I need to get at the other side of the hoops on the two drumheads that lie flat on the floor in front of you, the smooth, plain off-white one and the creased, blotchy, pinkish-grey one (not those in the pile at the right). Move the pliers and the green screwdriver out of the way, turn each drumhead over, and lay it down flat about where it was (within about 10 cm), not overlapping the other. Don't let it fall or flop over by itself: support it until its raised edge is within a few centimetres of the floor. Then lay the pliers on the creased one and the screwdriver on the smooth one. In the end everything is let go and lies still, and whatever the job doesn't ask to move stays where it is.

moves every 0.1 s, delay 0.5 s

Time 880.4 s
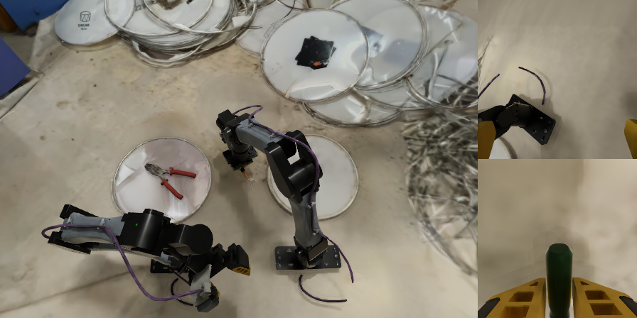C562 R508734367500600497590501543014 L500687264570558457428555457093

R529482497502494500490
R528483495502494501490
R531484493502494500490
R539485492502494500490
R545485493503495500490
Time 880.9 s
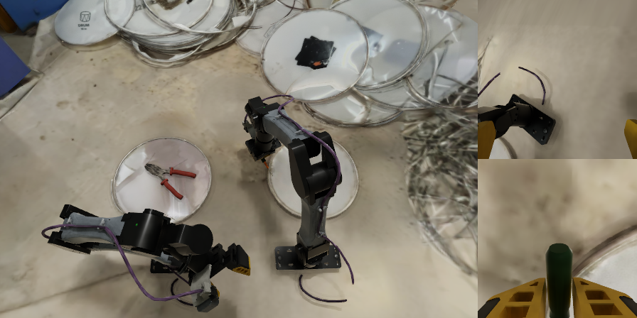C562 R524729372499600499591501542014 L500687264570558457428555457093

R544485491503495500490
R539486491503494500490
R538488491504494500490
R538491489504493500490
R530491491504494500490
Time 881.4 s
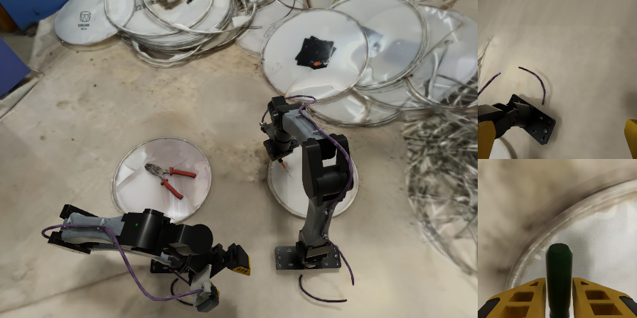C562 R539729371499600497591502542014 L500687264570558457428555457093

R524497494504494500490
R518501497505493500490
R514502498505494500490
R510504501505495500490
R505504505506496500490
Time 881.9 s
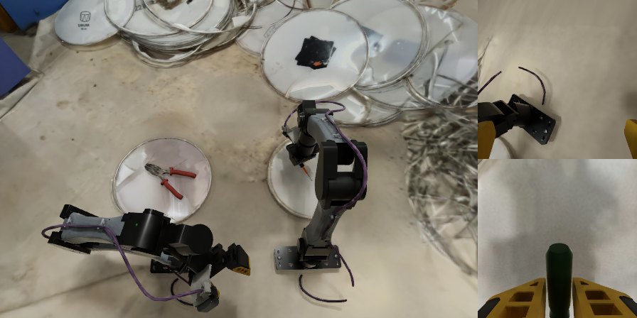C562 R557730366499600495591503542014 L500687264570558457428555457093

R502505505505496500490
R501501505504497500490
R501501505504497500490
R501503503503497500490
R501504502502497500490
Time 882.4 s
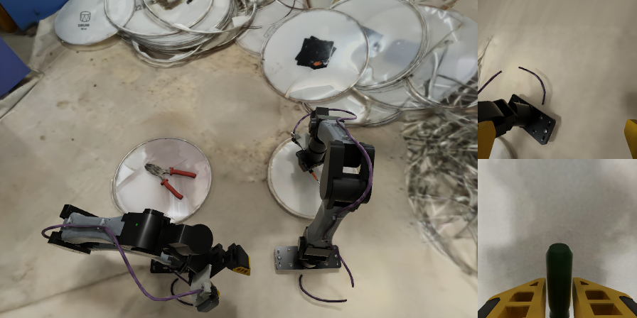C562 R564735363499600495590503544014 L500687264570558457428555457093

R501504502
R501505503
R500506501
R500505501
R500505500
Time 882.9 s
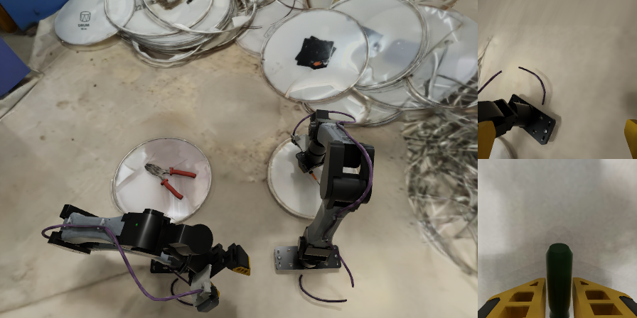C562 R565737364499600497589502545014 L500687264570558457428555457093

R500505500
R500505500
R500505500
R500505500
R500505500
R500505500
R500505500
R500502500501498500507
R500499500
R500499500500498500514
R500498500
R501496501501498500511
R502495502
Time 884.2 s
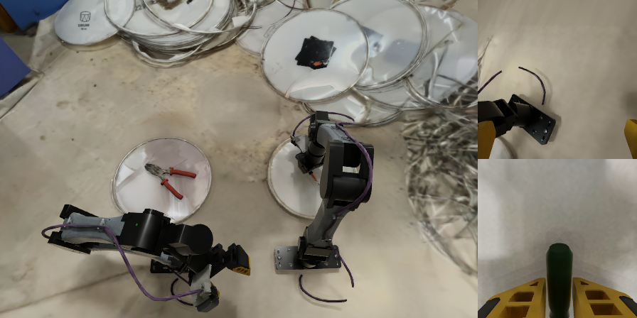C562 R565738364499600498589502545014 L500687264570558457428555457093

R502493502501498499511
R502491502501498499510
R503482502501498499506
R502473503
R502458503
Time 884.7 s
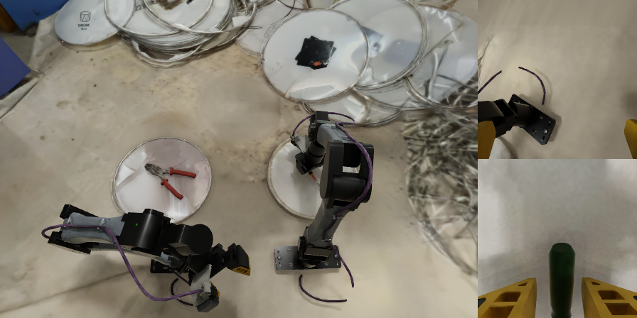C562 R564738364498600497589503545029 L500687264570558457428555457093

R502445503
R501433500502498499540
R500426496502498499540
R500429492500498500533
R499434488498498500514
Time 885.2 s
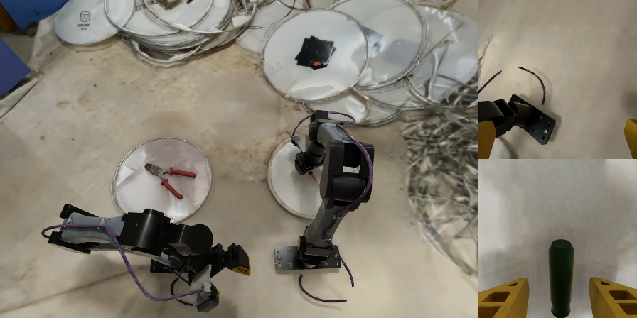C562 R564736364498600496589503545040 L500687264570558457428555457093

R498454486497498500507
R498470485497498500500
R498481485
R499482490
R499482494
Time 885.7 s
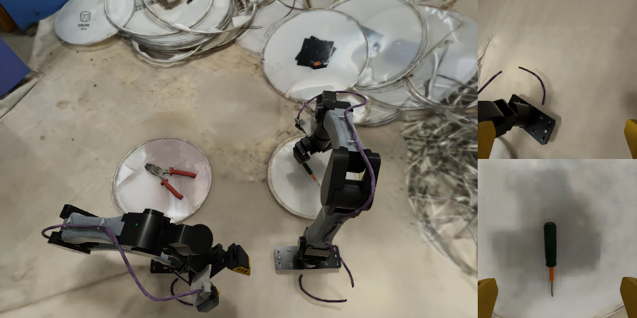C562 R565716368499600501589500545089 L500687264570558457428555457093

R499482495502498500500
R500482496503498500500
R500482497503498500500
R500482497503498500500
R500482497503498500500
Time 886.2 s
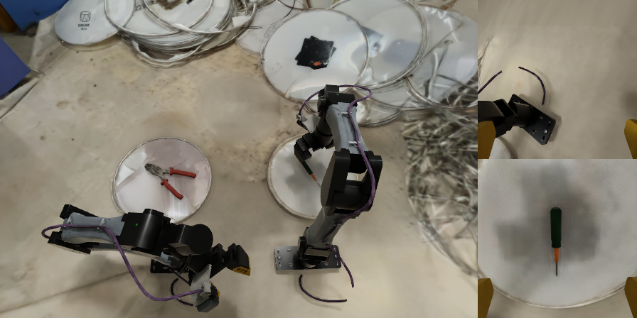C562 R565711365499600496589503545092 L500687264570558457428555457093

R499482497503498500500
R499482497503498500500
R499484497503498500500
R499486498503498500500
R499487498503498500500
R500487498
R499488498
R499488498
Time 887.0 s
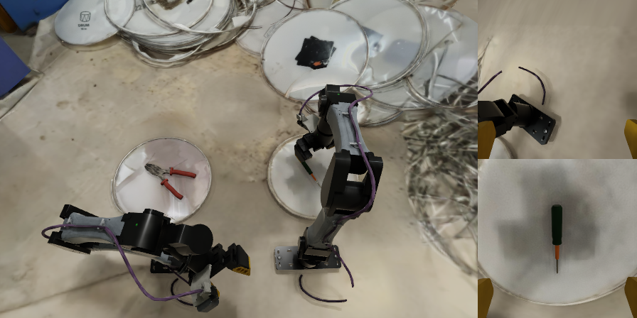C562 R565709365499600496589503546092 L500687264570558457428555457093

R499488498
R499488498
R499488498
R499488498
R499490499
R500493500
R500497500
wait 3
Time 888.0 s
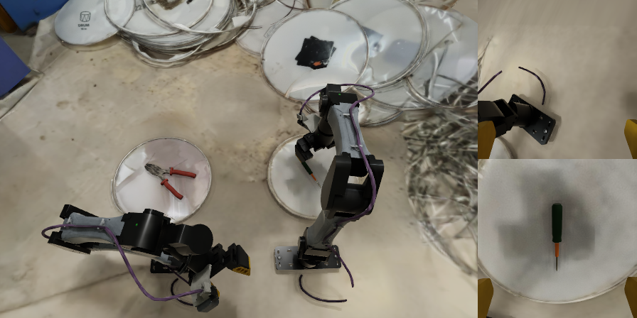C562 R565707364499600498588502547092 L500687264570558457428555457093

hold
hold
hold
hold
hold
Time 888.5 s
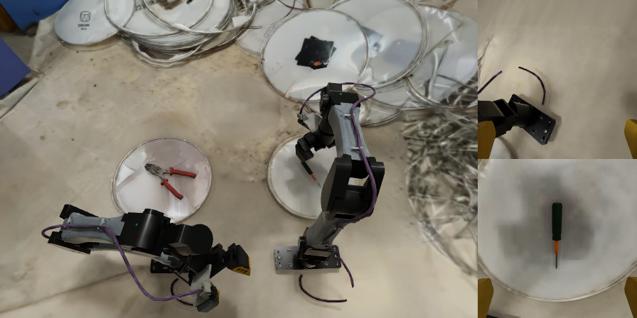C562 R565706364499600499588501547092 L500687264570558457428555457093

hold
hold
hold
hold
hold
